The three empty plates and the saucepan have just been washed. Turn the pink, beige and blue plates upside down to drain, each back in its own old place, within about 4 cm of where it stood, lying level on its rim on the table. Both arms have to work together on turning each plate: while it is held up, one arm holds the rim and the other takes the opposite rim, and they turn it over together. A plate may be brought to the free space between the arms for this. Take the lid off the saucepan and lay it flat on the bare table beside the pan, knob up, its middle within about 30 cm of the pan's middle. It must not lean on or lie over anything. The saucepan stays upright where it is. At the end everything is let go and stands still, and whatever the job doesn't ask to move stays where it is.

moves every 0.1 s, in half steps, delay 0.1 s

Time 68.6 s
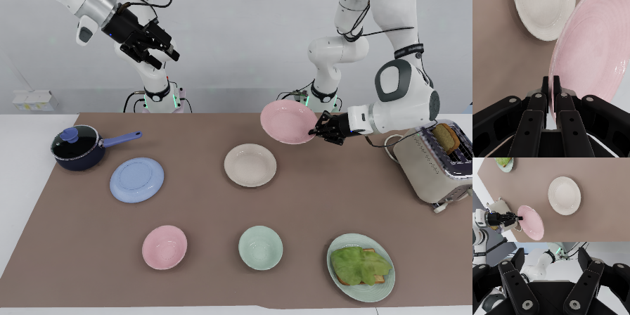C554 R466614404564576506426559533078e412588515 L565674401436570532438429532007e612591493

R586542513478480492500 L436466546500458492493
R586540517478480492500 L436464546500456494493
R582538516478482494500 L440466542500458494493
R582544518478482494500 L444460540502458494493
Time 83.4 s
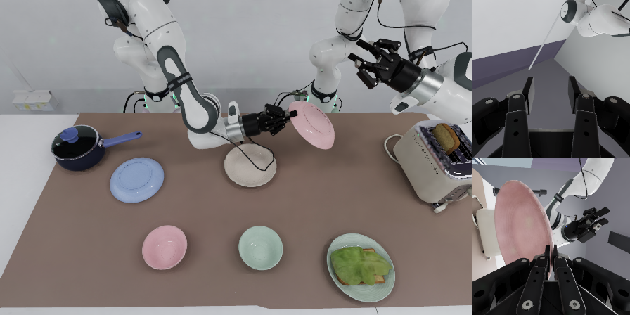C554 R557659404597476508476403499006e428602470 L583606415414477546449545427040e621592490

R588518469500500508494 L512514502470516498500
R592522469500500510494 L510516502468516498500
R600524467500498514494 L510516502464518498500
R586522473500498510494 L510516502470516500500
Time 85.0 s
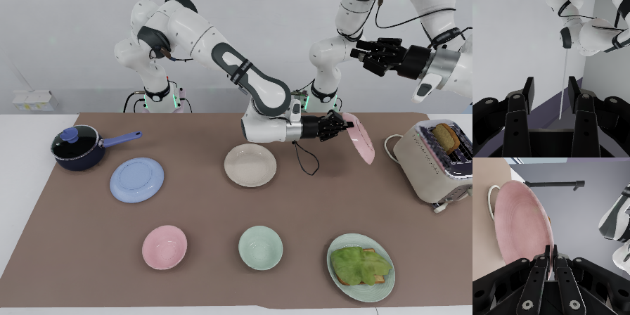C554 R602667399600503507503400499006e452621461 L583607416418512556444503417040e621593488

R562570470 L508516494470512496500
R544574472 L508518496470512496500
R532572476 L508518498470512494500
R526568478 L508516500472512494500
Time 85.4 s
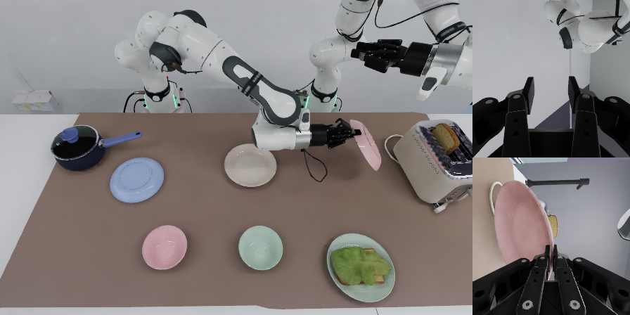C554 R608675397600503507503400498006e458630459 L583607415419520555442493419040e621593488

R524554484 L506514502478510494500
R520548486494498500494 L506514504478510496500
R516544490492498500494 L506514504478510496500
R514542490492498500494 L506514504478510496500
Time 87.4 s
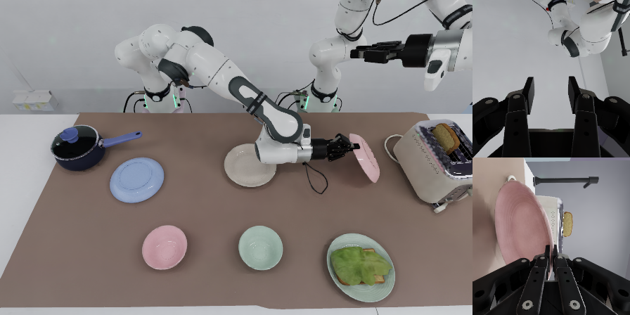C554 R612688394600502508502400500006e462641456 L584609416424537553437476426040e620592490

R498496504
R496498504
R496498504
R496498504
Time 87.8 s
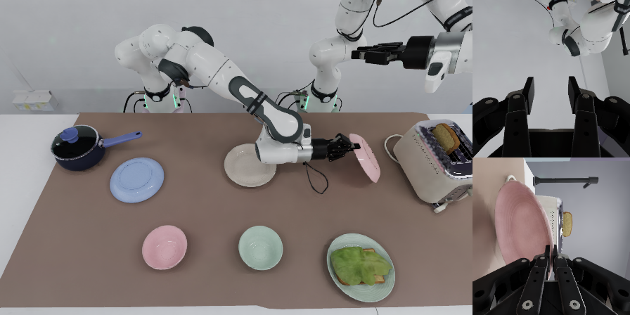C554 R612688395600502508502400501006e462641456 L584609415424536554437477426040e620592489

R496498504
R496498504
R496498504
R496498504
R496498504
R496498504
R496498504
R496500504
R496502502
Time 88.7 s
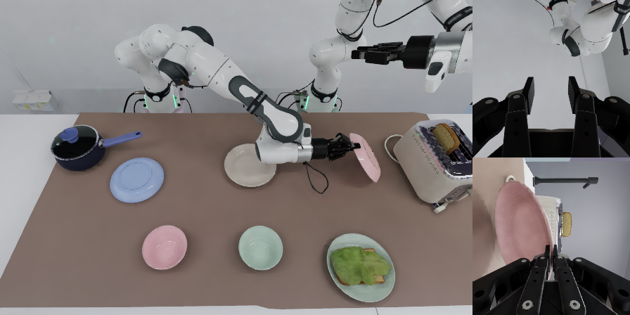C554 R612687395600502508502400501006e462641456 L584609415424536554437476426040e620592489

R496502500
R496502498
hold
hold
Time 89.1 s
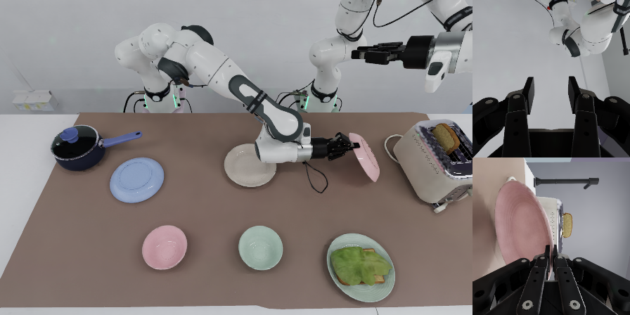C554 R611688395600503508503400501006e462640456 L584609415424536554437476426040e620592489

hold
hold
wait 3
R498496500502500506540 L500500502484502500500
R496494500500500514540 L500500500468502498500
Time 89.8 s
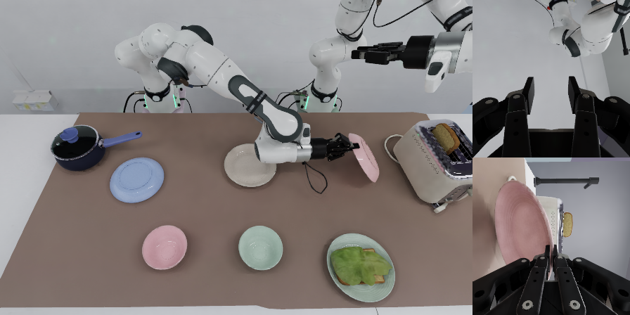C554 R611688395600503508503400501006e462640456 L584609415424536554436476427040e620592489

R494500500496500522540 L500502500454504496500
R490508502492500530540 L500506500444504494500
R494520506484498536540 L500508500442504492500
R496528512476496538535 L500510500442504492500
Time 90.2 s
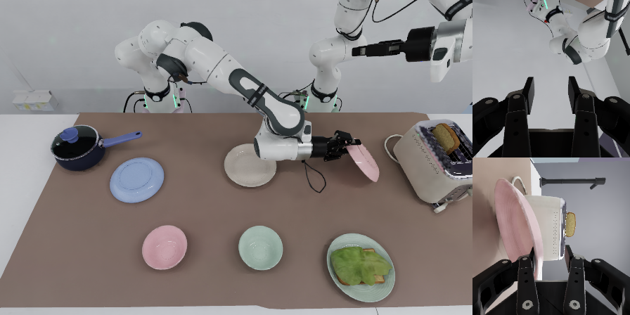C554 R609687394599513509513401504055e462637458 L584608415425548546435459436040e618591494

R498540514468494538523 L500514500442504492500
R498550516464494538511 L500518500442506492500
R492562514462492536500 L500518502442506494500
R486572512460490536500 L500518502444506494500
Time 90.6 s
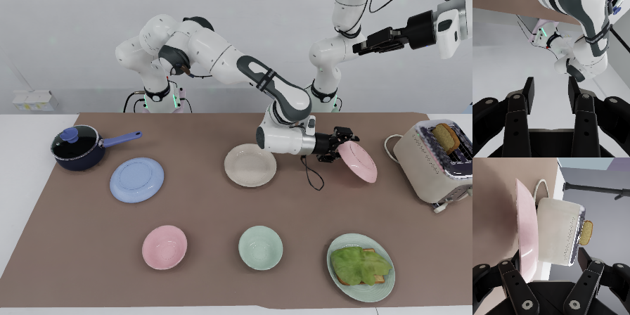C554 R608694396594534509531408524078e464634462 L584607415428562530432443454040e615589504

R482576512460486536500 L500520502444506494500
R480578512460484536500 L502520504442506492500
R480574512460482534500 L502520504442506492500
R482570512460482532500 L502518504442504492500
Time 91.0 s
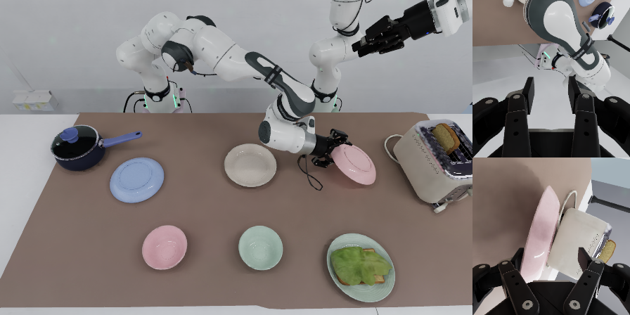C554 R604706398586551509542421544078e466634465 L584608414429569514430434473040e611589515

R486564512458480530500 L504518506442504492500
R488558514458478526500 L504518506442504492500
R492548512460476522500 L506518506458504494500
R492542512462476518500 L506518508474502494500
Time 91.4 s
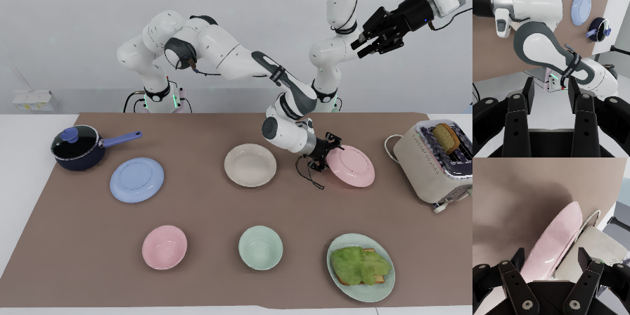C554 R601714399578562508546434560078e468634467 L583608414431572499428431490040e608590524

R488530506472482520500 L508516504486502496500
R482522504480490522500 L508516498492500496500
R476514504488494526500 L510514494494500496500
R472506508492496528500 L510512494496500496500
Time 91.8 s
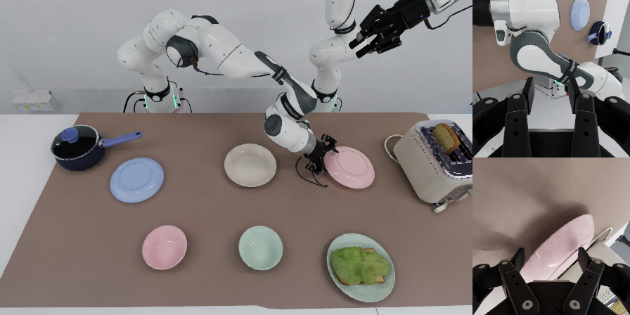C554 R597718398571570506547445569078e469634468 L583609415431572496428431493040e606590529

R470494510494498524500 L508508498
R470482510496498520500 L504504500
R476458512492494514500
R484434512490490508500
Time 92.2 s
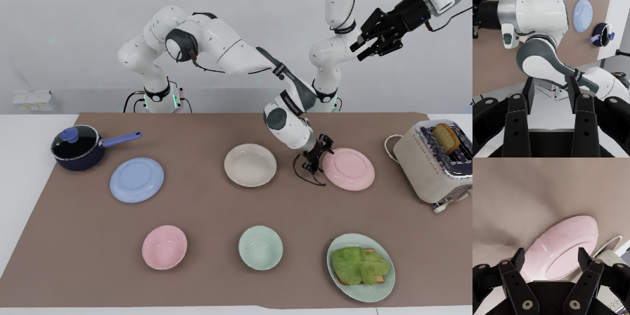C554 R592716398564576506552451570078e468630471 L584610414432573495427432494040e606590529

R494414514482482504500
R500406516478476504500e490458532
R504410518476472502500e494466530
R506440516480478502500
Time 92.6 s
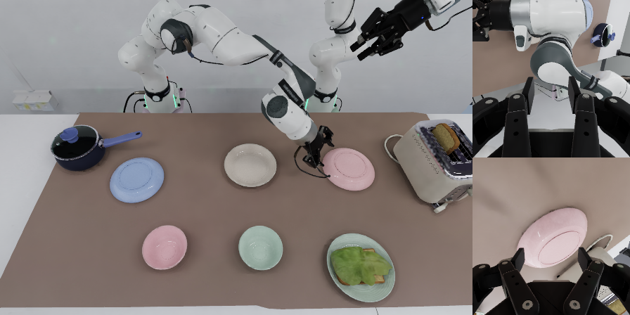C554 R590703397563577506546457578078e466624473 L584610415432574495427432494040e606591529

R510452516482480502500
R512464514482480502500
R512466512482482504500
R514466510484482502500
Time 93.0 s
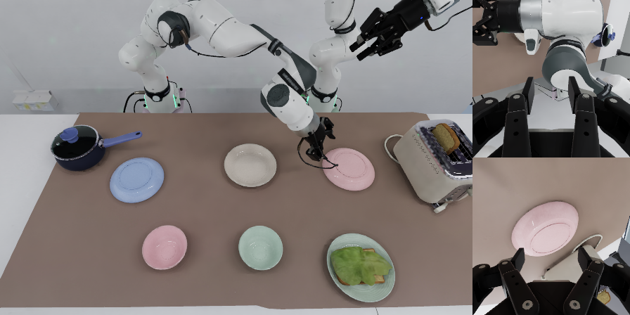C554 R589695398563577506540461583078e464621475 L584610415432573495427432494040e606591529

R516468510486484502500
R516472510486486502500
R518474508488488502500
R520476508488488502500
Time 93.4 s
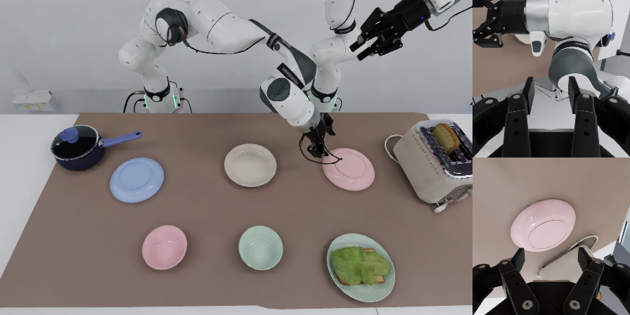C554 R588691398563578506536464586078e463619476 L584610415432573495427432494040e606591529

R520478508488488502500
R522476506488488500500
R522482506488490500500
R524486504490492500500
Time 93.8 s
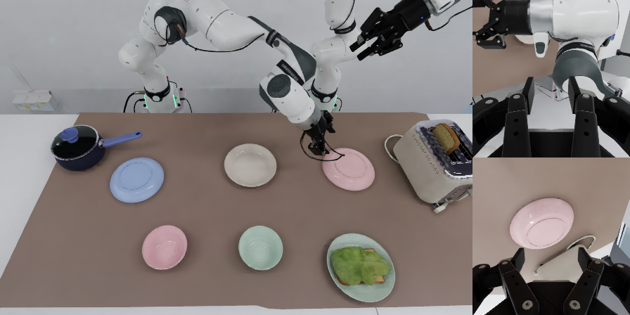C554 R588688398563578506534466588078e463618476 L584610415432573495427432494040e606591529

R522492506490492502500
R522494506492494502500
R522496506492494502500
R524494506492494502500
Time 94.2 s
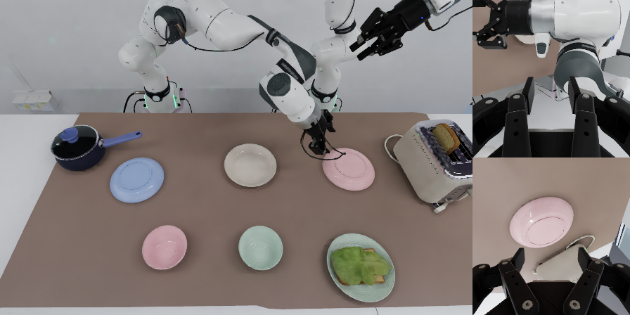C554 R588688399563578506533467588078e463618476 L584610415432573495427432494040e606591529

R522496504494494500500
R518500500
R512504494
R508510490
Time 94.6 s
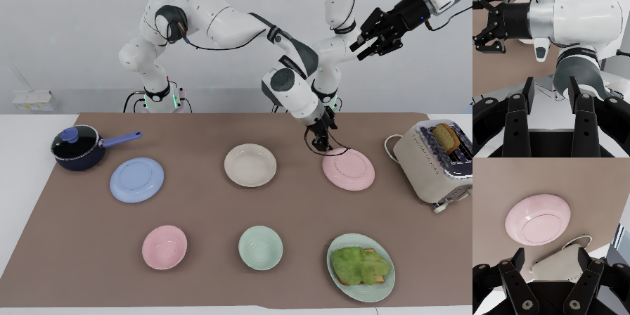C554 R590686400562578506531469590078e463618477 L584610415432573495427432494040e606591529

R506510490
R504508494
R504502498
R500498500
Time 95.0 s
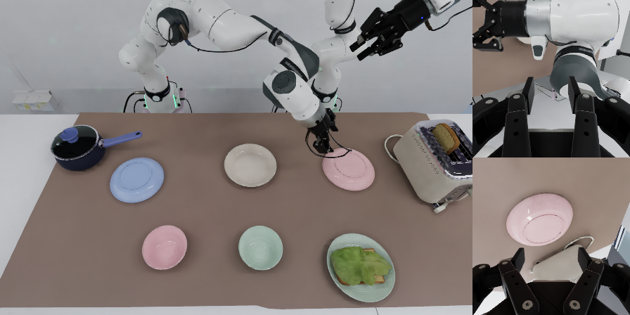C554 R591688399562578505531470590078e464620476 L584610415432573495427432494040e606591529

R498494500
R498496500
R498496502
R496498502
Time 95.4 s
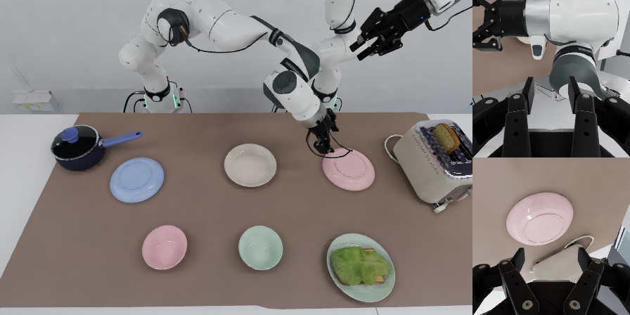C554 R591688398562578505531470590078e464620476 L584610415432573495427432494040e606591529

R496498502
R498498502
R498498504
R498498504
R498498504
R498498504
R498498504
R498498504
R472484506492492500500
R446468506486484498500
R426460508480478498500
R408452511478476498500 L488526494
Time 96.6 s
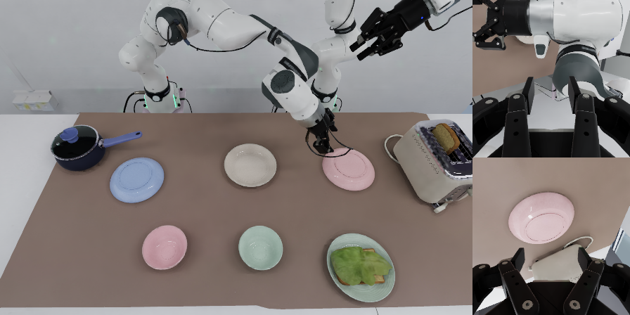C554 R588685397563578505525474593078e461617477 L584610415432573495427432494040e606591529

R402452517478474498500 L474552490
R400456521478474498500 L464574484498500502500
R400458521478474500500 L456590482
R400460521478474500500 L454594484
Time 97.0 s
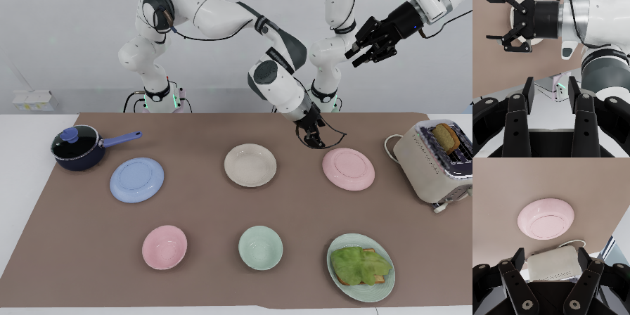C554 R574676397563577504510487599078e452607480 L580620412433574496426433492040e606591529

R402462521478474500500 L454590488494502504500
R400462519476472500500 L454586490494502506500
R398462517476472500500 L452582490492500508500
R400464517476474500500 L452578488492500508500
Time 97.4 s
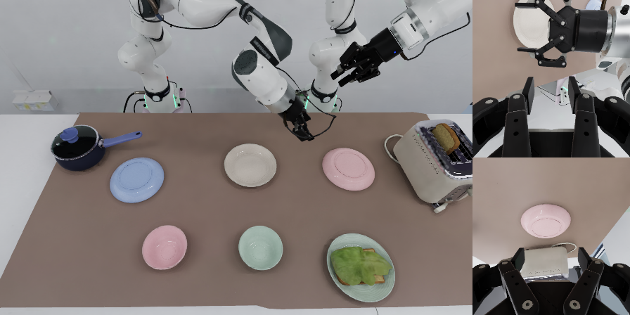C554 R562669398564577504496498600078e443600485 L574634409433574497426433492040e605591529

R398462515476474500500 L450580488492500508500
R398462515476474500500 L450580486492500508500
R400462515476474500500 L452580486492500508500
R400462513476474500500 L452580484494500508500
